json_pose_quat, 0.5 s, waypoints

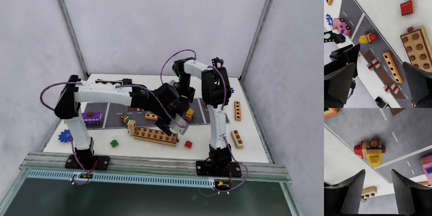R 341 -177 99, 3 0 -100, 91 -42 3, 49. L 142 -101 188, 26 -61 -75, -57 53 -63, 88. Camera -459 -83 819, 72 5 -69, 6 -100 -1
{"right": {"position": [0.341, -0.177, 0.099], "rotation": [0.007, 0.841, 0.540, 0.015], "gripper": 0.049}, "left": {"position": [0.142, -0.101, 0.188], "rotation": [0.016, -0.331, 0.875, -0.353], "gripper": 0.088}}

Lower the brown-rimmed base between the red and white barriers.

{"right": {"position": [0.278, -0.344, 0.143], "rotation": [0.002, 0.947, 0.320, -0.002], "gripper": 0.053}, "left": {"position": [0.169, -0.048, 0.130], "rotation": [-0.250, -0.493, 0.763, -0.336]}}
